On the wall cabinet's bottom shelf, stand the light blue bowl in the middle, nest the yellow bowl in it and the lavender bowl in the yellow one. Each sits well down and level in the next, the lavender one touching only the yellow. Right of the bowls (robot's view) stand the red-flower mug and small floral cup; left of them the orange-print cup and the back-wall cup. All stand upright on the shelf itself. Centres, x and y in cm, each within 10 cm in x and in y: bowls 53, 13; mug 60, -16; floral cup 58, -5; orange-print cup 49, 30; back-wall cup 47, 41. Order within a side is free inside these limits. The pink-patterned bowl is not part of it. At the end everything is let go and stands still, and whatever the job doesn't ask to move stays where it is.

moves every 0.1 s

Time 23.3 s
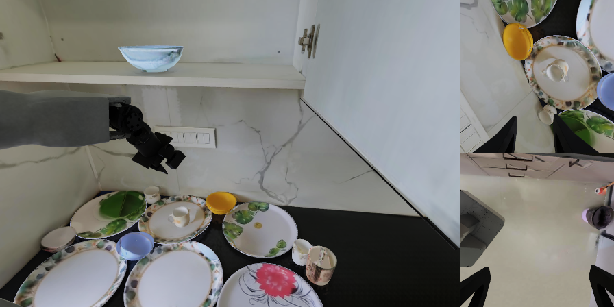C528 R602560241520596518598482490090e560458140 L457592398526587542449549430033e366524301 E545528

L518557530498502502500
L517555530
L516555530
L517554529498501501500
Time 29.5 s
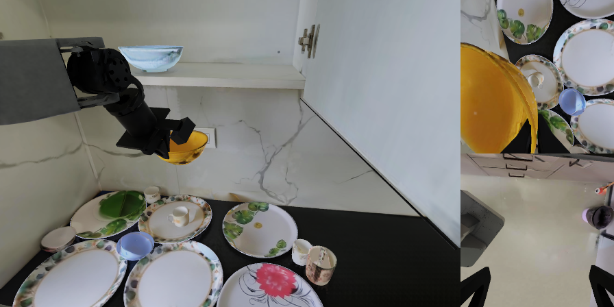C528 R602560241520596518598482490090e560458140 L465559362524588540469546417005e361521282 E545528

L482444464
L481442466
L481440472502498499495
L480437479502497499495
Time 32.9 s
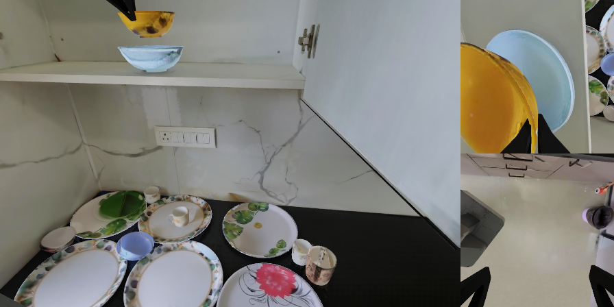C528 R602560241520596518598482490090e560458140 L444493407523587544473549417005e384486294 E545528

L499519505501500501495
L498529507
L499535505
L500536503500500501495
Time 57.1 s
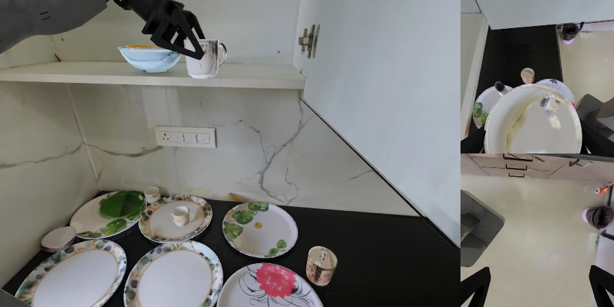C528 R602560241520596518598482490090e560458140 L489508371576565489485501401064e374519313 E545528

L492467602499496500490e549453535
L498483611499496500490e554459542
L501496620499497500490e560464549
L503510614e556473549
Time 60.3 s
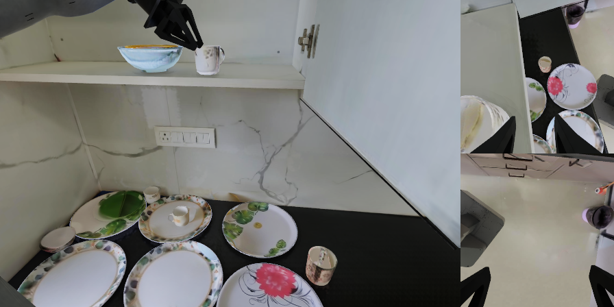C528 R602560241520596518598482490090e560458140 L484508389571569488470515406035e382508316 E545528

L525548420518525498500e469530479
L532560422520528496500e473536485
L537568423521530495500e477539491
L543576431522530494500e483540500
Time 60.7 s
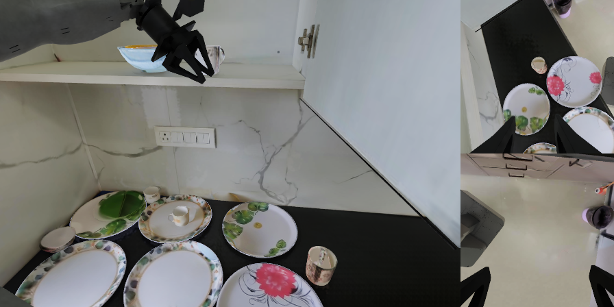C528 R602560241520596518598482490090e560458140 L491524373569571485451531419035e376516313 E545528

L546580439523530494500e490538507
L547579452522528495500e499535517
L541567467518522498500
L536555488518516499500
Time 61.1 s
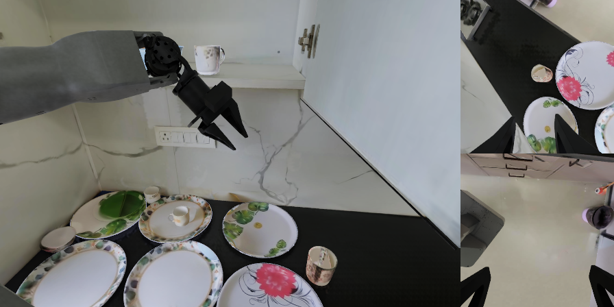C528 R602560241520596518598482490090e560458140 L508553359567573485431554453035e376528319 E545528

L534558494518514502500
L532557496517513504500
L532555496515512504500
L528547499514511504500
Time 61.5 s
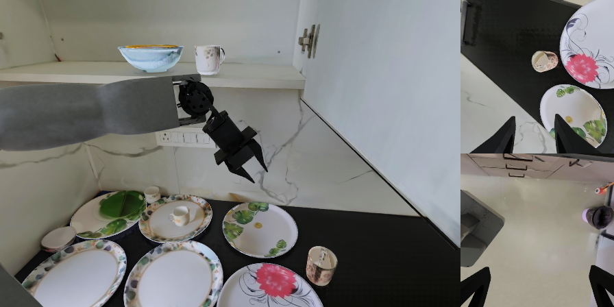C528 R602560241520596518598482490090e560458140 L520574360561579496422559481035e383539331 E545528

L525540500512509504500
L523537501511508504500
L521535501511507504500
L521533501510507504500
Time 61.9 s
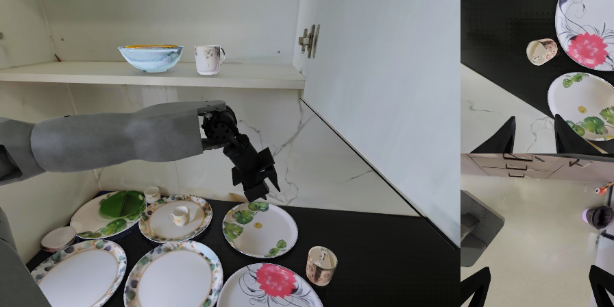C528 R602560241520596518598482490090e560458140 L528587362555583505417555500035e392555340 E545528

L521531501510507504500
L522532502510507504500
L522533503511508505500
L524535504512508506500
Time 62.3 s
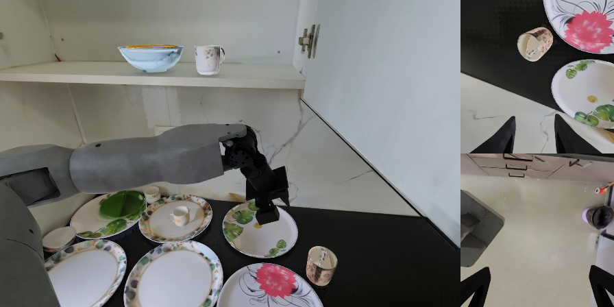C528 R602560241520596518598482490090e560458140 L535600365549586515413546518035e402571346 E545528

L526535506513508506500
L529537507514510506500e534537509
L530539508515511507500e535534507
L532540510516511507500
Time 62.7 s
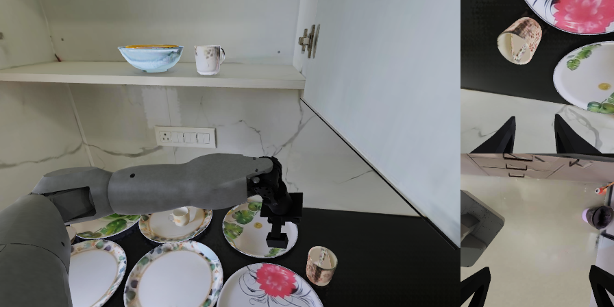C528 R602560241520596518598482490090e560458140 L545617369542586528413530539035e415586349 E545528

L536541510517512507500
L535543508516513508500
L534546505515514508500
L528534504512512505500
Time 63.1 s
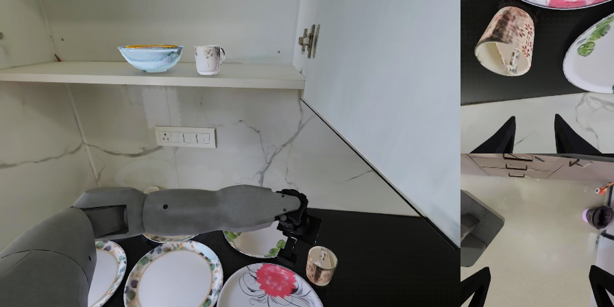C528 R602560241520596518598482490090e560458140 L558634373539583541420508560035e428598349 E545528

L520525504509509503500
L512515503504504501500
L505508506
L502504503
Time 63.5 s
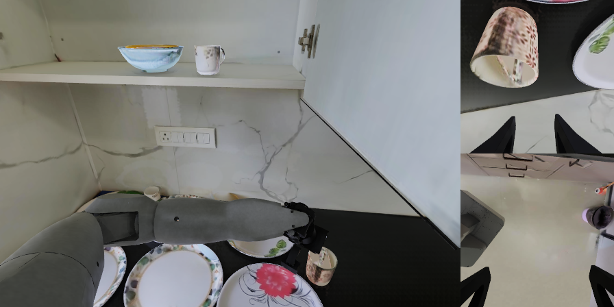C528 R602560241520596518598482490090e560458140 L562640374540581543424503564035e432602349 E545528

L501502502
hold
hold
L502500502
L504501504
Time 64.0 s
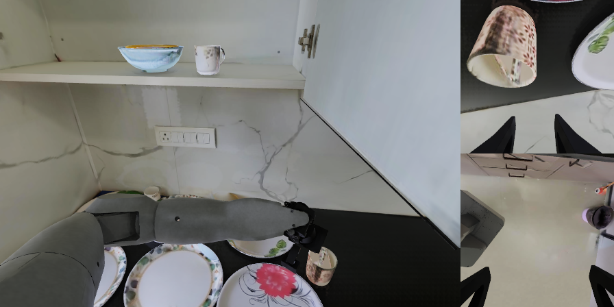C528 R602560241520596518598482490090e560458140 L562640375539581544423503564035e433602349 E545528

L510504510499501500500
L516507515
L517520516499500501500
L515533511
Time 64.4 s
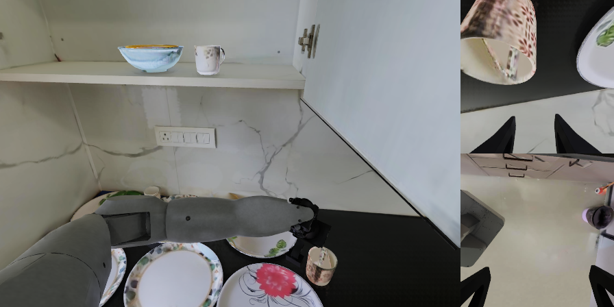C528 R602560241520596518598482490090e560458140 L568644381540581543424503565035e437604349 E545528

L509540503
L503540499
L500530498e502504498
L500521499e501501500
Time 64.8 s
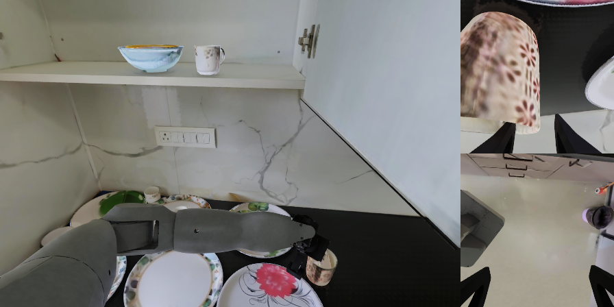C528 R602560241520596518598482490090e560458140 L569659380539582541424503565035e440608347 E545528

L500509501500501500465
L501502504500500500465
L500500503500500500479
L500501502500499500492
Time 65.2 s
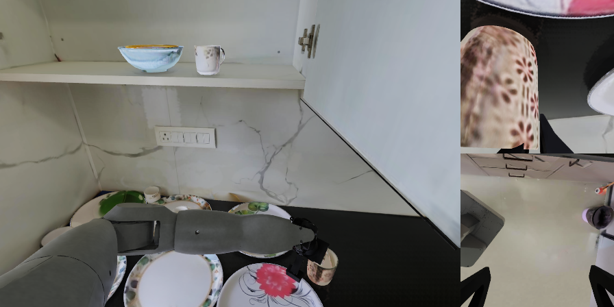C528 R602560241520596518598482490090e560458140 L569660380539582541425503566009e440608348 E545528

L500500501500499500492
L500500501500500500492
L500497501
L500494501
L499481502
L498469503
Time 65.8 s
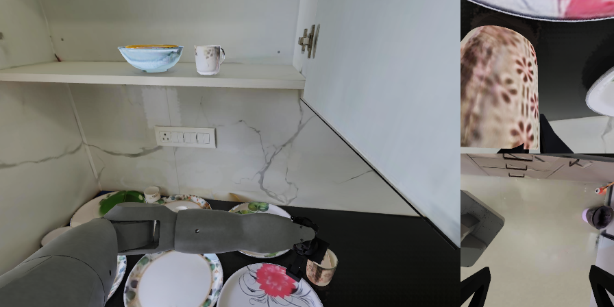C528 R602560241520596518598482490090e560458140 L568659379537584540425503566009e439607348 E545528

L486453505501498498492
L472445510502496498492
L458447512502496499492
L453452511502496500492
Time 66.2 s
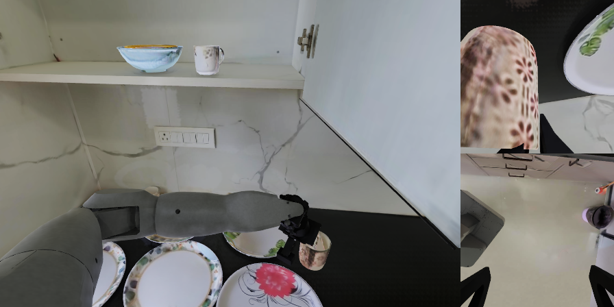C528 R602560241520596518598482490090e560458140 L560642381538583540423504563009e431599350 E545528

L453454508502496500492
L456455506502497499492
L458457504
L458458503501498500492
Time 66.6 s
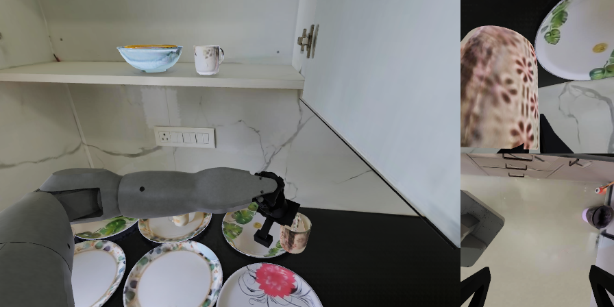C528 R602560241520596518598482490090e560458140 L541624382536583543420504560009e413583349 E545528

L459459503
L462457502
L464455501502499499492
L464455501
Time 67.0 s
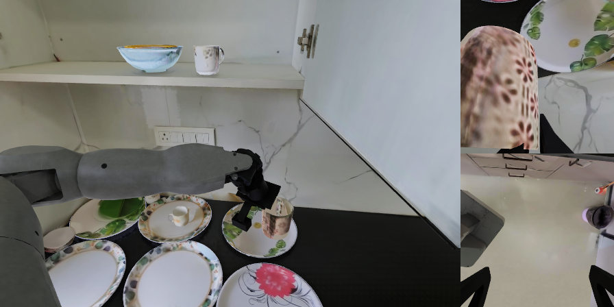C528 R602560241520596518598482490090e560458140 L526608381536583542420504559009e399567345 E545528

L465455500
L465454500502498500492
L467451498
L467449497
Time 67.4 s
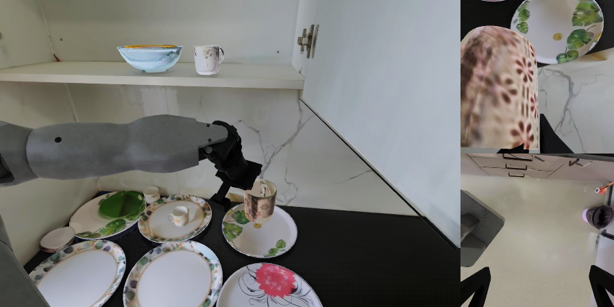C528 R602560241520596518598482490090e560458140 L513592379535583543419504558009e387551337 E545528

L467444496502498500492
L466440496502497500492
L468435494502496499492
L468434492502495499492
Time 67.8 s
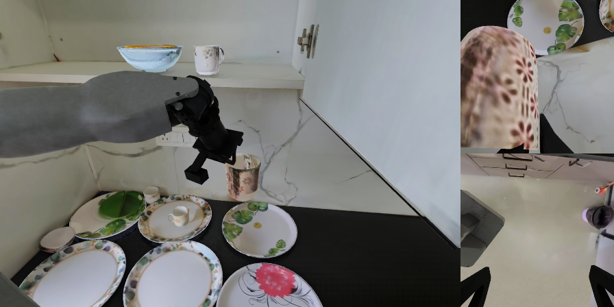C528 R602560241520596518598482490090e560458140 L501569376533583544417504555009e379538326 E545528

L472432492503493500492e486481478
L475432492502492500492e492484485
L483431491501491499492
L486433492501489499492
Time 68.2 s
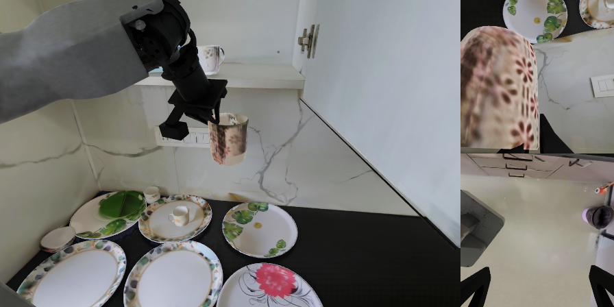C528 R602560241520596518598482490090e560458140 L492540370529582549411503546009e376530321 E545528

L489439496501486500492
L494448497499486500492e508442482
L499453499498485500492e510423468
L498446500499483501492e514408456
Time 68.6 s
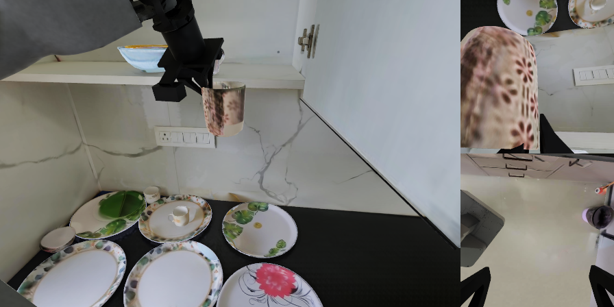C528 R602560241520596518598482490090e560458140 L490526369522583551406504534009e379518318 E545528

L502437502501481501492e522403452
L507437503501481501492e530402451
L512438507501480501492e539404452
L516437509501479501492e547406454
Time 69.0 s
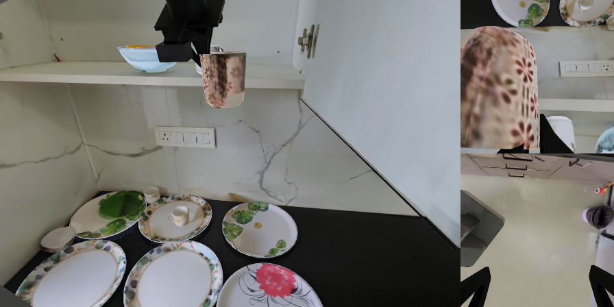C528 R602560241520596518598482490090e560458140 L489512370514583554402504519009e383497307 E545528

L521437516501479501492e556410459
L525438522502479501492e564415464
L530444534502479501492e572422475
L533451544502480501492e578431486
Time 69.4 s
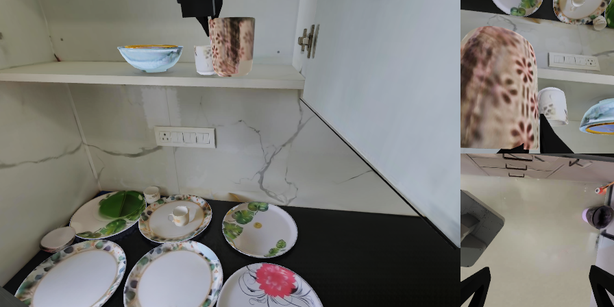C528 R602560241520596518598482490090e560458140 L492500374506583555400504504009e393480300 E545528

L535465560502483501492e579446503
L536480572501485501492e579460518
L532497578501490501492e568477530
L528511581501493501492e560490539
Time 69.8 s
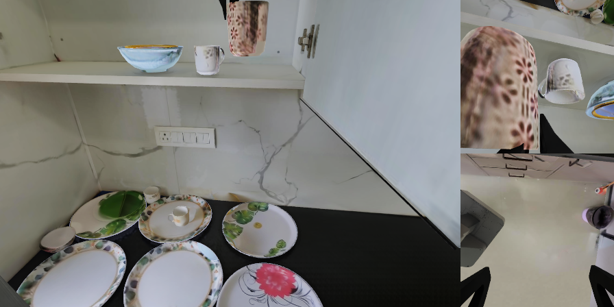C528 R602560241520596518598482490090e560458140 L501493392498583556401504490009e413468303 E545528

L521522571501496501492e545499538
L515528558e532504533
L508527536e518506523
L502520515
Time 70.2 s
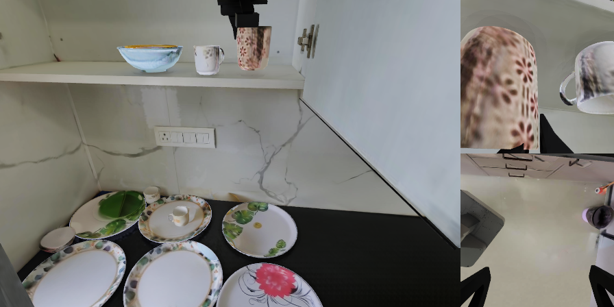C528 R602560241520596518598482490090e560458140 L505503410495583556401503487009e423469313 E545528

L501505502500500500522
L501498501501499499522
L502497500501500499518
hold
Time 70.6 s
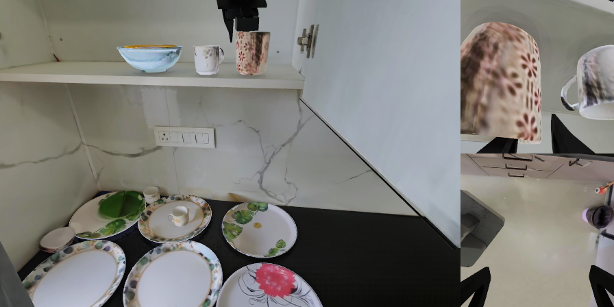C528 R602560241520596518598482490090e560458140 L505503410496583556401504487029e422469313 E545528

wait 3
L500496499
L499493499
L499483499
L499475500
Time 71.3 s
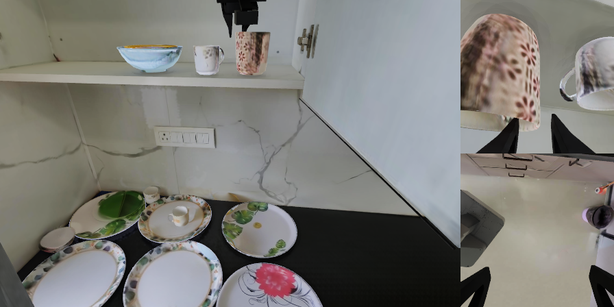C528 R602560241520596518598482490090e560458140 L505499410496583556401504487029e422469312 E545528

L498479483501501500500
L496489466501503501500
L493504453501506501540
L494506469501504500540
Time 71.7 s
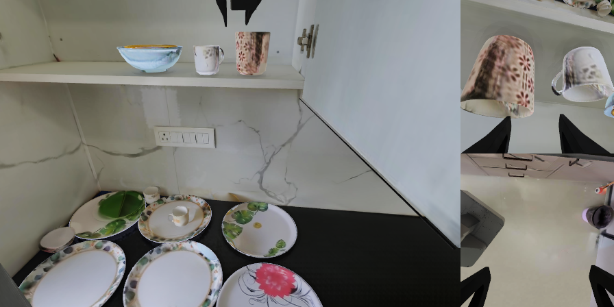C528 R602560241520596518598482490090e560458140 L504495397498581558400503492053e417468306 E545528

L492512467501504500540
L493512480500502500527
L490524470500505500515
L492517481501504500505
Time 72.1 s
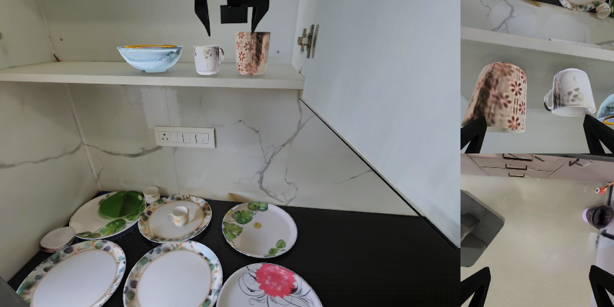C528 R602560241520596518598482490090e560458140 L501501388500581559400502497089e408470302 E545528

L489529470500506501500
L492521481500504500500
L488536479500506501500
L483549482502508501500
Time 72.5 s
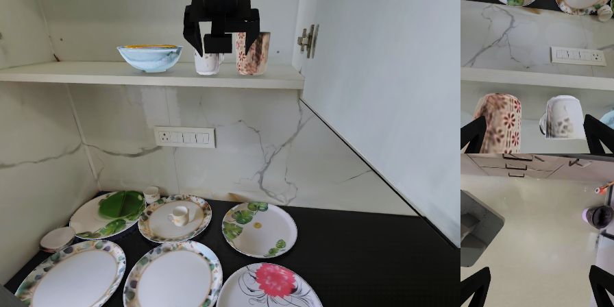C528 R602560241520596518598482490090e560458140 L496513381503579561400501504089e398477300 E545528

L478566484501509502500
L479567492500509501500
L480564501500509500500
L481563506501509500500
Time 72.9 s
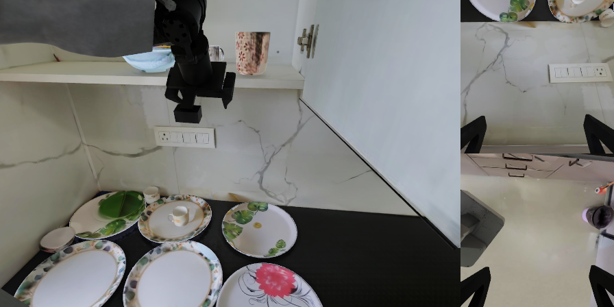C528 R602560241520596518598482490090e560458140 L486540381508579561401498515089e383493302 E545528

L482562511501510500500
L483560514500510500500e476545508
L482558518500509500500e480540505
L483557521500509499500
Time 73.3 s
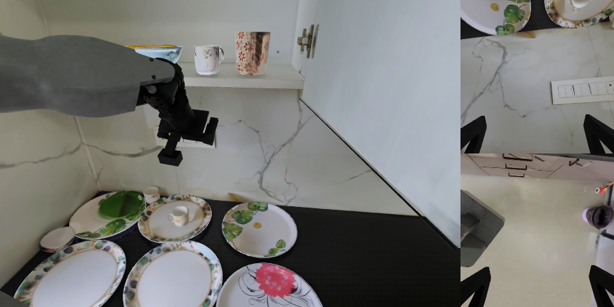C528 R602560241520596518598482490090e560458140 L478566388515578561404497528089e374509305 E545528

L481557522500509499500
L479555525500508499500
L478554528501508498500
L478556529500508498500
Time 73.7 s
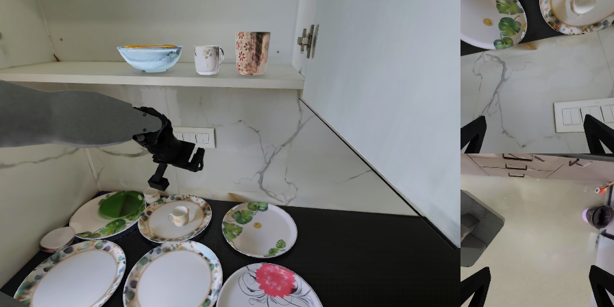C528 R602560241520596518598482490090e560458140 L469589398525577558409498541089e371516305 E545528

L477558528500508499500
L476558529500508499500
L475560527499509499500
L473562527499508499500
